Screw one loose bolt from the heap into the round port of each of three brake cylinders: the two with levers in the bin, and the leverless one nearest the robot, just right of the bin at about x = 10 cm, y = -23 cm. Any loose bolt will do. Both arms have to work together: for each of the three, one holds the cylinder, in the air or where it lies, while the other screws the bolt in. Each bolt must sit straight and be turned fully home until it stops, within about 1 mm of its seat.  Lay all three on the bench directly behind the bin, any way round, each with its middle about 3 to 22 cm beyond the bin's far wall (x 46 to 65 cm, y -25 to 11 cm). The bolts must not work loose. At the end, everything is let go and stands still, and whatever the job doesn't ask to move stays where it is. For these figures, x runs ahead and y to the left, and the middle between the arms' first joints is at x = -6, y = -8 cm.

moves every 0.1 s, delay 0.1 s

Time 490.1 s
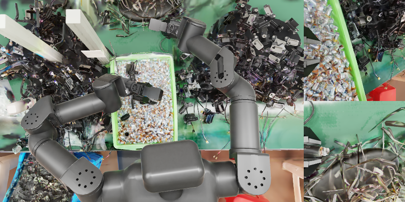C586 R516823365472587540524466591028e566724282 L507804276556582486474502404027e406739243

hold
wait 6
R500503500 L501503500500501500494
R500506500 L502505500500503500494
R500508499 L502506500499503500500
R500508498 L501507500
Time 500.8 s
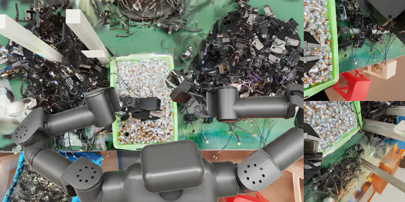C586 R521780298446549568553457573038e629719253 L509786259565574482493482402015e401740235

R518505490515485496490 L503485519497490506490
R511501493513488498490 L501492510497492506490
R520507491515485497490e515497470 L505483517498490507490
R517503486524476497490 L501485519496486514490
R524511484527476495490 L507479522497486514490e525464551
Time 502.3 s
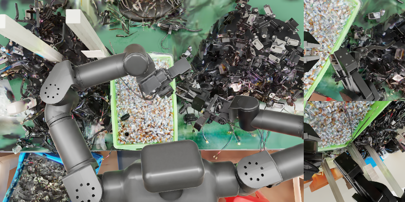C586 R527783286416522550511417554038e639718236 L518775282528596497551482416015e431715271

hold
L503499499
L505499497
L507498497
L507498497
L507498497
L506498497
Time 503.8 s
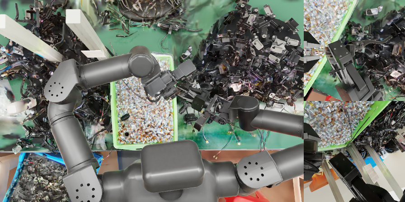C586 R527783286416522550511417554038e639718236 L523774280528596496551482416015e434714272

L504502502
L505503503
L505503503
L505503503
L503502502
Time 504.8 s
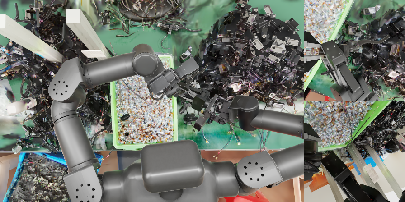C586 R527783286416522550511417554038e639718236 L525775282529596496551481416015e437715273

hold
hold
L499500500497496492514
L499499500495492484513
L498499500492485476511
L498500498490481471500
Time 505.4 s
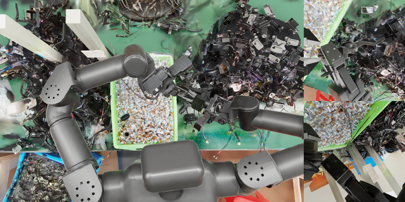C586 R527783286416522550511417554038e639718236 L525775282539592495553474419024e431719270

L496503497489478471500
L497502495490477472500
L497503493491474475500
L497504493490473477500
L499504490490472478500
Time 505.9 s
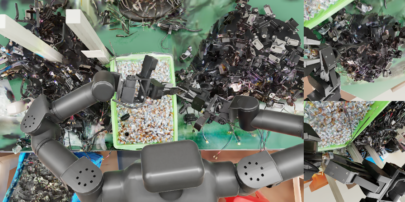C586 R527783286416522550511417554038e639718236 L524774283580558512557432453027e407741242

L499505491490470480500e491531438
L501504488490475485500e500529449
L502504490491479489500
L502501494496489494500
L504501493498498497500
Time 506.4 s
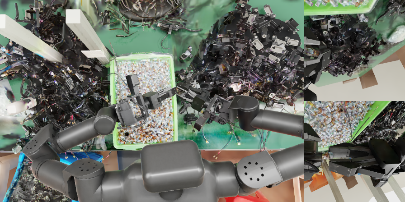C586 R527783286416522550511417554038e639718236 L524776281581540543549414488027e403753218

L501499499
hold
hold
hold
L500500500500500500474
L500500500500500500474
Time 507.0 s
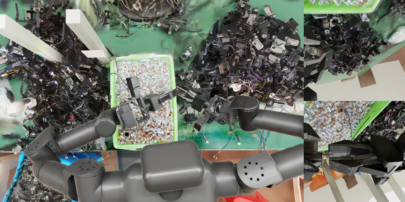C586 R527783286416522550511417554038e639718236 L524776280581539543548413489022e403754217

L502500500510504505484
L503501501519509510487
L502501501531515517487
R499499499 L502500501540519521487
R498498499 L502500501541520522490
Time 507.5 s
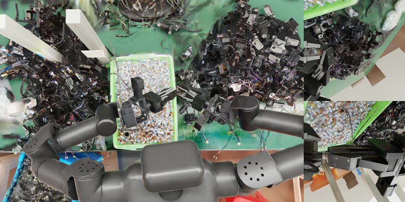C586 R528783286416522550511416554038e639718236 L525777281581539544558433453015e403752220

R498498498 L502500500541520523490
R498497498 L502499500542520523490e500495510
R498497498 L502499500542520522490e500495508
R498498499 L502499500541520522490
R498498499 L501500499541520523490
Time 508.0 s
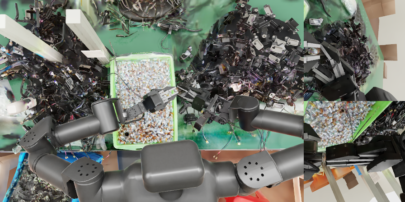C586 R528783286417522550511417554038e639718236 L526777281582537544542514410015e402747226

R498498499 L500500499542520523490
R498499499 L500500499541520522490
R499499499 L500501499541519522490e498488511
L501501499542519522490e499489511
L501501500541520522490
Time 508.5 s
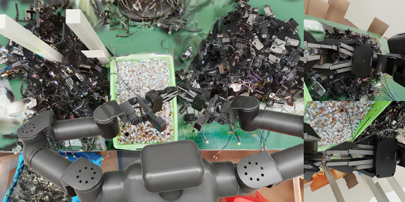C586 R527783286416522550511417554038e639718236 L526776281582537544492583445015e400740233

L500501500541520523490
L500501501542520523490
L500501501542520523490
L500500500500500500490
L500500500500500500486
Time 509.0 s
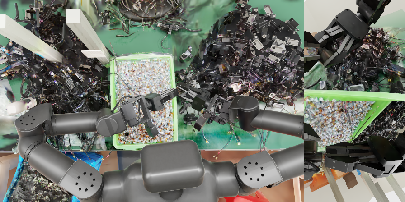C586 R527783286416522550511417554038e639718236 L526776281583537542454588513015e400733239

L499499499511504505487
L498500500505503503487
hold
hold
hold
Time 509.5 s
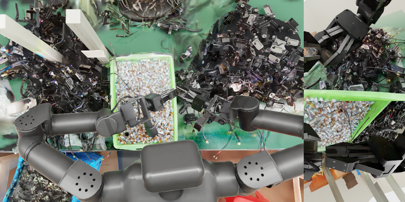C586 R527783285416522550511417554038e639718236 L525776281583537542452586518015e400733239

hold
L500500501501500500515
L500500501501500500515
L500500500500500500512
hold
hold
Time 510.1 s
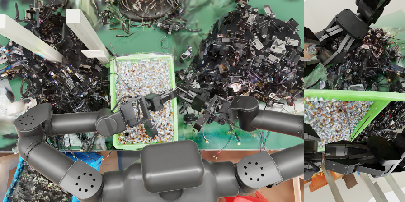C586 R527782285416521550511417554038e638718236 L525776281583537542452586518027e399733239

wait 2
L495497498
L490495495
R497503513498499497490 L486494493494497497500
R494506526495499494490 L486493492488494494500
R491505543494498491490 L485498497483494497500
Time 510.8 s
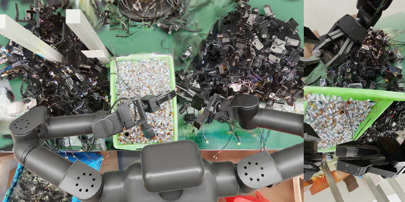C586 R526784288416526548508418557038e637718239 L521774279583537542454588512027e396730236

R488507551493498489490 L484504501479495500500
R488506556492498489490 L487507508479494503500
R487506555491498488490 L491510512480494505500
R488507556488500486490e474503534 L495511513480494505500
R487508555485501484490e468504536 L496511514480494505500
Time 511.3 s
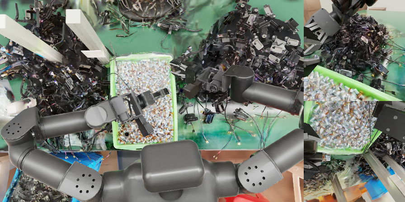C586 R522791313424552538489431572038e628717255 L515779280577555533452583472027e395727235

R487508551482504482490 L496510514480494504500
R487508548479506480490 L496511515480494504500
R488508542478507481490 L496511514480494505500
R489510538478509481490 L496510513479495504500e512507513
R491525531480508482490 L496510513479494504500e513508512
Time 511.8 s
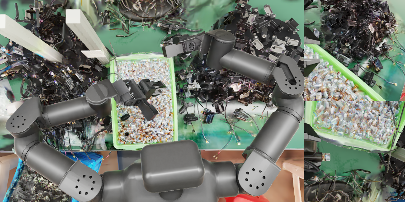C586 R517798335450585516480471594038e605717274 L513785286568572515450560438027e399727243

R491536528482507484490 L496512512479493505500
R498550515489505489490 L497514510479493506500
R500556504496503495490 L497516512480493507500
R504551496498501498490e478536491 L497521510481489506500
R503541496e482531490 L498525508482485506500
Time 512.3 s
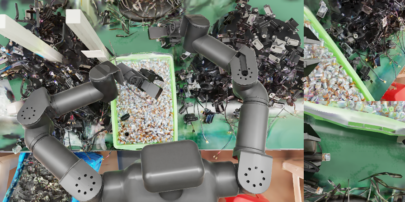C586 R515818344469595501484494599038e577725281 L510793291559580494455526414027e407730250

R499522496 L499525502485485504500
R499507497 L502520499489486502500
L501512498494492501500
L501504498
hold
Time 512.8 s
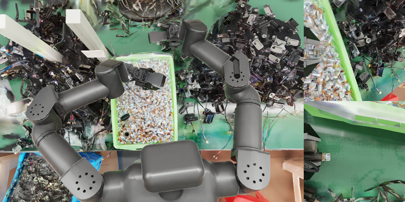C586 R515826342469595500485495599038e573732279 L510802292557582490473507404027e411735252

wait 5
R500503500 L502503500500499500494
R500506500 L503505499500499500494
R500507500 L503505499
R499508498 L501506500
R499508499 L500508500
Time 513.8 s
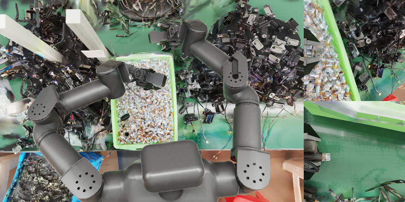C586 R515827343468595500485495599038e572732279 L511803292557582490475506404022e412736252

R500507499 L500507499
R500507498 L500506499
R500507498 L500506500
R499508498 L500506500
R500507499 L500506500
